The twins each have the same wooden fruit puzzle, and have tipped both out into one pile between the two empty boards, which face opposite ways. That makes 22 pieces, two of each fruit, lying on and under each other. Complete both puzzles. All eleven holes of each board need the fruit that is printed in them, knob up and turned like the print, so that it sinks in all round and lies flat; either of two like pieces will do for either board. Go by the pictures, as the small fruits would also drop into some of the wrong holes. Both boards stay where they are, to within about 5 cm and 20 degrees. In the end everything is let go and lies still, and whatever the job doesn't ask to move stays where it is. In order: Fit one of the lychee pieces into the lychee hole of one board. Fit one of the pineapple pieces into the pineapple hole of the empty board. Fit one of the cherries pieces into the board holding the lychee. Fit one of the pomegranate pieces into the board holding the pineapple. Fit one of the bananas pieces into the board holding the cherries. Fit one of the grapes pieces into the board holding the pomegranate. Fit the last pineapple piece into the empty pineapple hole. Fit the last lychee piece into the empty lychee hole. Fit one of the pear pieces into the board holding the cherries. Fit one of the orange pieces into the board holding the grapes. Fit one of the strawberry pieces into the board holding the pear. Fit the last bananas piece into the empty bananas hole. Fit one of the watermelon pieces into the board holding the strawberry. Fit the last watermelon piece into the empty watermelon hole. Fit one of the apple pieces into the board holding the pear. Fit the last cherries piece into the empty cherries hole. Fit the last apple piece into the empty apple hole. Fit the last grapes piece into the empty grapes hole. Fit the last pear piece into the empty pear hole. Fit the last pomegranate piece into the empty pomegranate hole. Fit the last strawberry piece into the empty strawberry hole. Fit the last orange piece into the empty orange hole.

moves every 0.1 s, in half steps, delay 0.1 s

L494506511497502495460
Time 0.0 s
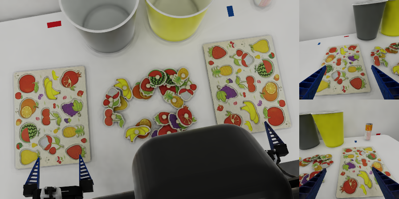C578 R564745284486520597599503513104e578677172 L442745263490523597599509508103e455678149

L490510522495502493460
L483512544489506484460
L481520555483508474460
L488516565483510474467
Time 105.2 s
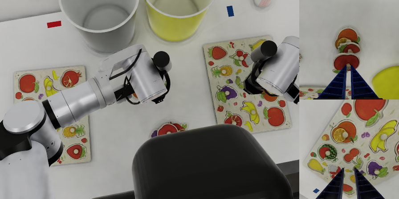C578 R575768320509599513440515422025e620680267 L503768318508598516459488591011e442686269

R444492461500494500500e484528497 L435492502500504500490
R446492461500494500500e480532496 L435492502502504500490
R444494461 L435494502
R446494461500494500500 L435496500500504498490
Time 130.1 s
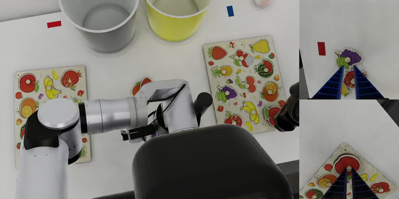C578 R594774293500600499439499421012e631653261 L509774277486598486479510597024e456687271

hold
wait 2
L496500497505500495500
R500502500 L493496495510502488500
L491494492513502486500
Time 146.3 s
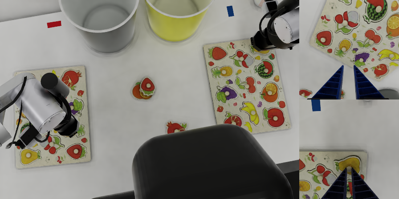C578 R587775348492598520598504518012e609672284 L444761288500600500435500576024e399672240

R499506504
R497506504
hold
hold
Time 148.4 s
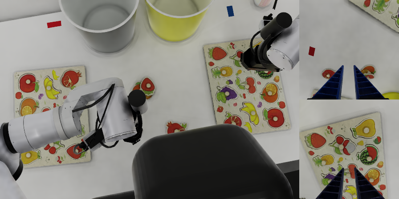C578 R575766327494599515600507494025e618664279 L487759284501600500443500583024e423686259

R477494463494510499500 L566514494498504500500
R480494468494510501500 L566516496500504502500
R481494474496510501500 L564516496500504502500e558504525
R482494476496512499500e501508494 L564518494500504500500e557502523
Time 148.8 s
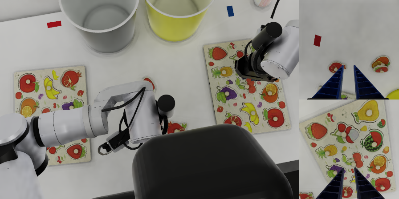C578 R571765320495599511599507485025e618663278 L501762283501600500446501584024e436690264

R487494481496512499500e501510496 L555518498500504500500
R485492485498510502500 L547518497
R488492488498510502500 L537516499500504500500
R490494488496512499500 L533514498
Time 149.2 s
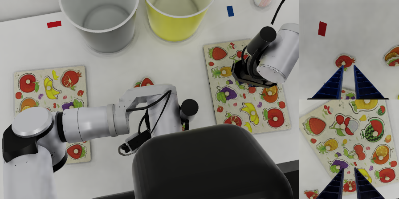C578 R569764316496600508597506476025e618665278 L513765282501600499449501586024e446691267

R492494490496512499500 L524512501502504500500
R487494493498510502500 L521512498502506500500
R491494496498512500500 L515512499e517490509
R491494496496512499500 L514510501500504500500e514490511
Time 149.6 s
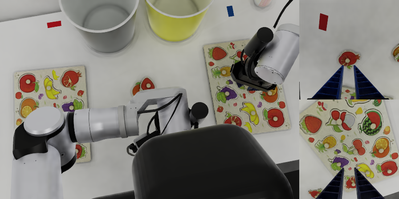C578 R568763313498600505594504467025e618665278 L518767282502600500452501588024e450691267

R491492496496510501500 L510510502
R494492499498512500500 L509510498500504500500
R494492499498512500500 L506510499500506500500
R492492498498512500500 L506510501
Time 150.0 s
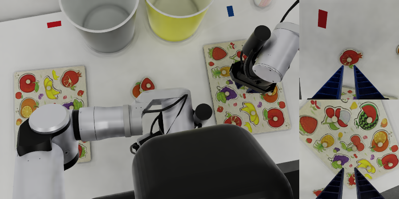C578 R567763312499600502591502458025e617665279 L520769282502600500455501589024e452690268

R492490500496512499500 L506512501
R494490501496512499500 L504512499500502500500
R495492505500506500500 L502508498e503494505
R497496504 Le501492506
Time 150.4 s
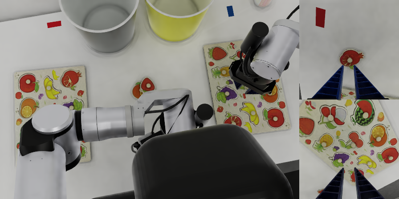C578 R567761311500600499587499451025e616666280 L521771281502600500457501590024e453691268

R497496504
R497496504
R497496504
R497498504
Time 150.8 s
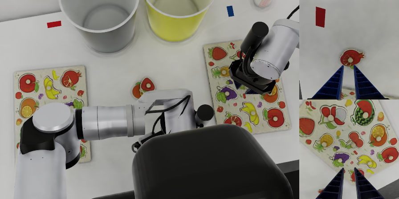C578 R566761311500600499587500451025e616666280 L521771281502600500457501590024e454690269

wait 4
L498506502
L498510502
L498514502500502502500
L500514502
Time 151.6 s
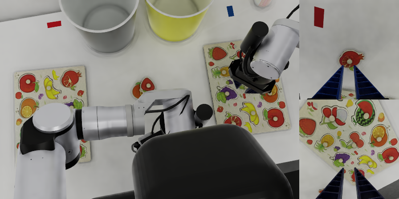C578 R566761311500600500587500451025e616666280 L520772282501600500457501590024e454690268

L502514502
L500510500
L500510498
L502512498e507496503
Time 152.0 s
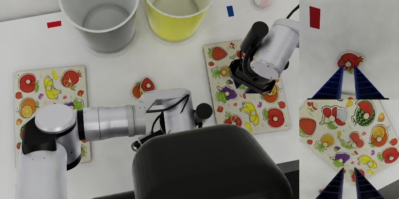C578 R566761311500600500587500451025e616666280 L520775282501600500457500590024e454691268

L502514498e507496503
L500506500
hold
hold
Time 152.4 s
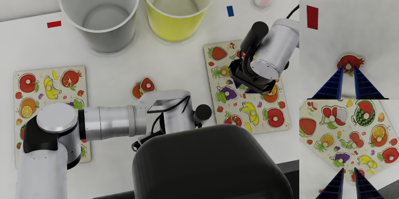C578 R566761311500600500587500451025e616665280 L520777282501600500457501590024e455690268

hold
R500492500 L502500500500500502475
R500482500 L502500500500500502476
R491474496498504502500 L500500500500500500489
R481474492497506504500 L498500500500500500489
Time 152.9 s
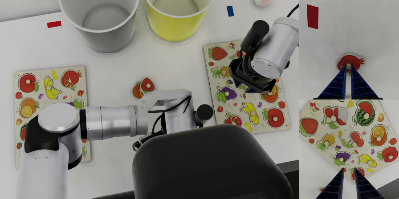C578 R565759311499600500587500451025e616665280 L520777282500600500457500590011e455690269

R467482492497504504500 L500486500500500500489
R457492490498504502500 L500474500
R447498490497504504500 L481466513502510500490
R449500492495504503500 L459466523502522500490
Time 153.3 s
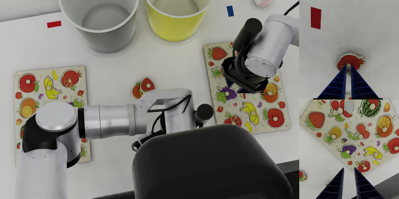C578 R558756310497600498585502447025e614665282 L519773282500600500459500591011e453689269

R450504495495506503500 L443474532500526500490
R450506495495506503500 L443482532500528500490
R454508497495504503500 L441488533502528500490
R453508499498504502500 L441488531500530498490
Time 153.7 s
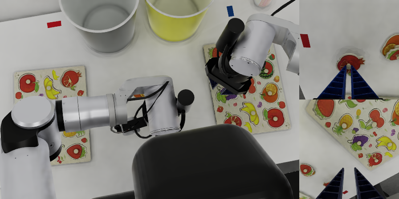C578 R547756309493600496583503444025e608670286 L508769288500600500477500597011e444683271

R453508501498506502500 L439490533500530500490
R451508501495506503500 L438492535502528500490
R455510504495506503500e464530509 L441494533500528500490
R453510503496506501500e462530509 L436496535500528500490
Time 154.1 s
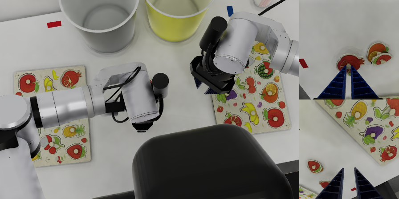C578 R536757310491599494581504442025e601674289 L495767294500600500501500600011e434678271

R452510505495506503500 L438496537502528500490
R452510507495504503500 L436496535502526500490
R453512509495506503500 L439498533500528500490
R453512509497506504500 L436500535500528500490e474496487
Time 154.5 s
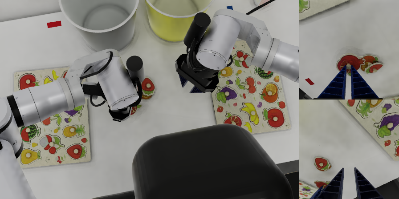C578 R525759311488599492579505439025e593678291 L483767301500600500523500597011e427674269

R455514512496506501500 L436500537500526500490e476498487
R453514511496506501500 L435500532500526500490
R457514510496506501500 L436500535502528500490
R461516511495506503500 L436502535502526500490
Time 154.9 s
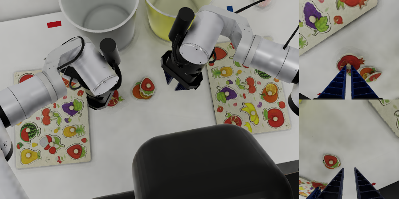C578 R515762314485598490576505435025e584681293 L470767308501600500544500590011e423673267

R468514510495504503500 L436502535500526500490
R472514509496506501500 L434502536500528500490
R474512509497506504500 L436504537502526500490
R478510508497506504500 L439506533502526500490
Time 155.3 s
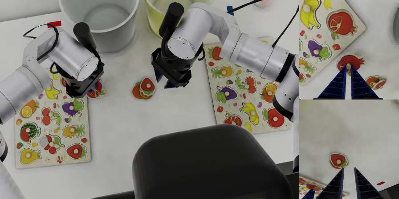C578 R508764316483598488574505433025e577683294 L457768314501600500563499578011e421672266

R484510507495506503500 L448506527500526500490
R483508505495504503500 L455508524500526500490
R487508506495506503500 L468508520500528500490
R489508504495506503500 L470506519502528500490
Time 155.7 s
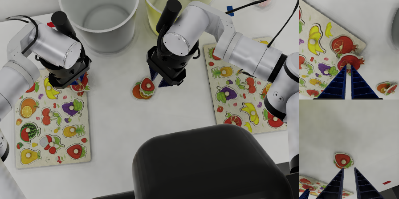C578 R504766317480597486571505430025e573684294 L446769319501600500578499562011e422672266

R493508505496506501500 L477506514502528500490
R491508502495506503500 L481506513500528500490
R491506502495506503500 L488506510500528500490
R496506501495506503500 L486506508500526500490
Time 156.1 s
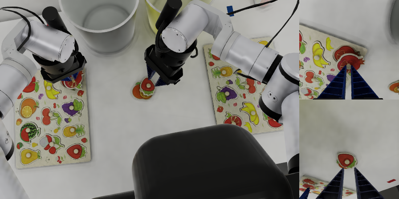C578 R502767318477596484569504427025e570684293 L442771322501600501590499543011e424673267

R496506499495504503500 L489506506500528500490
R496508499495504503500 L493506507500528500490
R496510497495506503500 L495506505502528500490
R498510498495506503500 L495508505502526500490
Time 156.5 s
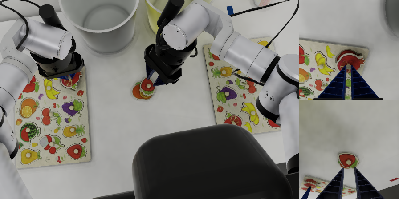C578 R501768318474595482566504425025e569685293 L440772323501600501597499523011e426674268

R498510498 L494510501500514500490
R498510498 L496512501
R498506498 L498508500
R500504498
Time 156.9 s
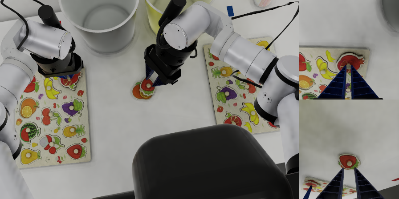C578 R500770318473594482565504424025e569686293 L439774324501600501599499515011e427674268

hold
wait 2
R501506496
R497510495 L500502498
R497514495
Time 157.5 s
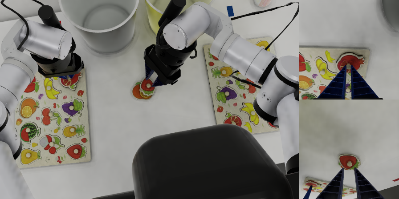C578 R500770318472594482565504424025e568686292 L439774323501600501599499515011e427675268

R497514493500502500500 L500502498
R499512496 L498502498
R499512494 L498506498
R499512496 L498508500
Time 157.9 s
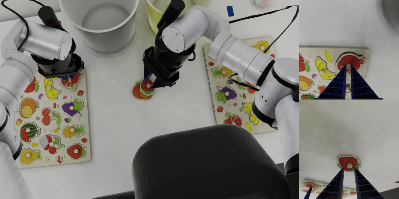C578 R499773318472594482564504423025e567687292 L439774323502600501599498515011e427675268

R499514496 L500508500
R501510496 L500506500
R502506498 L500504498
R502504498 L500504498
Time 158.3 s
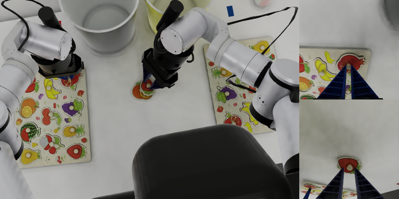C578 R498774317472594482564504423025e566688291 L439775323501600501599498515011e427675268

hold
hold
hold
R502502498500500500475 L500500500500498500514
R500502498500500500475 L500500500500498500514
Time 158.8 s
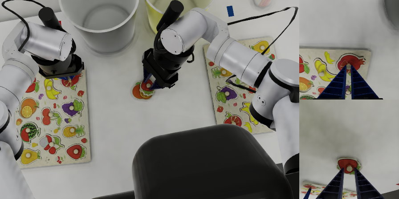C578 R499775317472594482564504423019e566688291 L439775323501600501599498515012e427675268

R502500500500500500488 L500500500500500500511
R502500500500500500490
R502500500500500500490
R502500500500500500490
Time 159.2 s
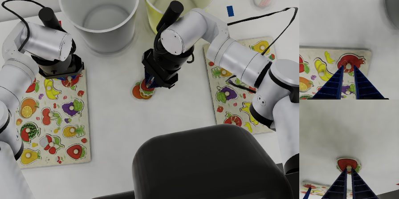C578 R499775317472594482564504423011e567688291 L439776323501600501599499516024e427675268

hold
L500492500
L500484500
R511496506 L501474494500496500500
R520492512 L502468488500492500500
R533474510499512496490 L505470474500490500500
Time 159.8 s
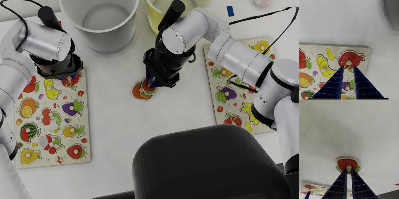C578 R500774318472594482564504423011e568688291 L439772322501600501598499518024e424673267

R538458505497524493490 L507476463500488500500
R549464507498528491490 L509484453500490500500
R555474509496530489490 L510488449500490500500
R561482514496534489490 L510490449498488500500
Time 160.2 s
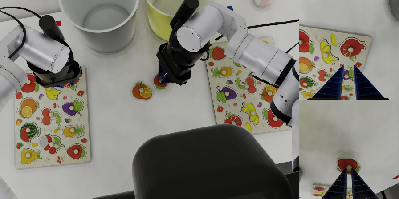C578 R510768319475596484549499413011e578685292 L440767315501600501596499527024e416669263

R562486518496534491490 L510492449498488500500
R563490520496534491490 L509492451500488500500
R561492524498534489490 L509494451500488500500
R560496528498534489490 L508494457498490500500
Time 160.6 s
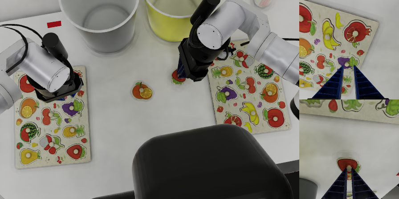C578 R523766323479597487525493403011e588683290 L441766305500600501593499537024e409667257

R559498530498534491490 L508494461498490500500
R561500534498536491490e520502490 L504494466500488500500e482504476
R560502538498536489490e516502491 L504496468500486500500e484506477
R552504536498536491490 L505494474500486498500
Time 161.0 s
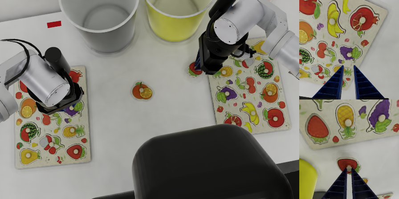C578 R536766329483598490499490401011e593682289 L442765297500600501589500545024e405666253

R552506538500536492490 L504494478500488498500
R542508535500538492490 L503494482500488500500
R535508531500538492490 L505496485500488500500
R526506525502536492490 L503496486500486500500
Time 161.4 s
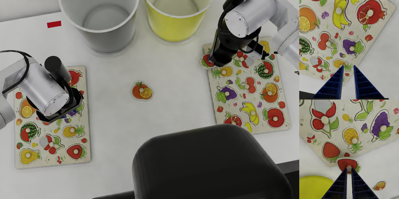C578 R546768336488599493472490405011e595681288 L443764293500600501585499553024e403666250

R520506524502536492490 L500496488498486500500
R515506519501534494490 L502494490500488500500
R513508517501536494490 L502494490500486500500
R508506512503536494490 L502496490500486500500
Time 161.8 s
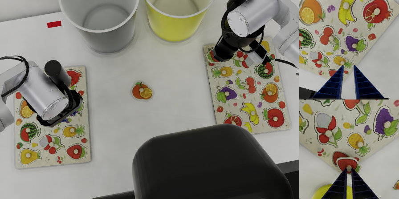C578 R551769340492600496447493415011e595682288 L443763291500600500579500562024e402665249

R504508509503534494490 L502496492500486500500
R500506508503534494490 L502496492500488500500
R501506506503534494490 L499494494500488500500
R499508504503532496490 L499494494500486500500
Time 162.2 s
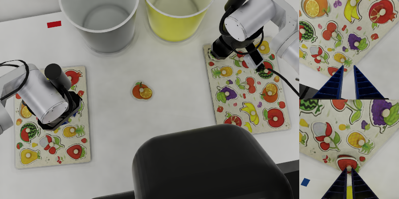C578 R553771343497600500426498433011e594683288 L443763289500600500572500569024e401665248

R500510502503530496490e491518492 L501494494500486500500
R498510500500516498490e491518494 L501494494498488500500
R494508499 L501492496500488500500
R500504502 L500494498500492500500
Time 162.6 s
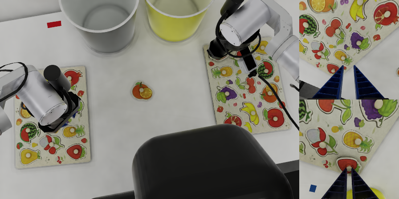C578 R553773343499600502416500445011e593685287 L444762288500600500565500576024e401665247

hold
R495500503
R497500504
hold
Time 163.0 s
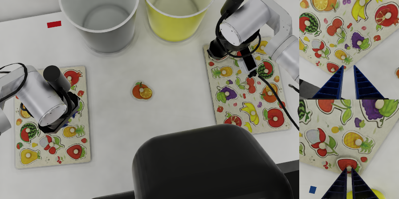C578 R553774343499600501416500446011e593686287 L444761288500600500564500577024e401664247

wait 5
R498500500
R496500501
R498502502
R500506500
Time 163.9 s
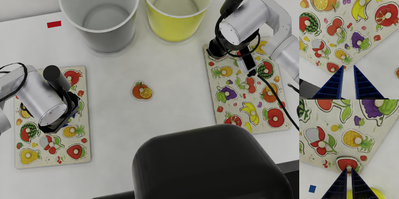C578 R552773343499600501416500446011e592686287 L444761288500600500564500577024e401664247

R502510498
R500512498
R503510496
R503506496
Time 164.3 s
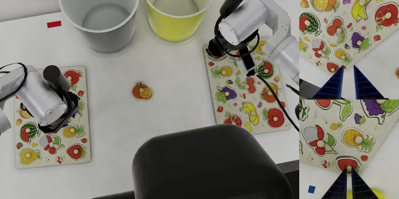C578 R552774344498600502416500446011e592686287 L444761288500600500564500577024e401664247

R503506496
R503506496
R503504494
R503504494
R503506494
R503504494
R503500494
R503494494
R503496494498502498490
R502500498496502497490
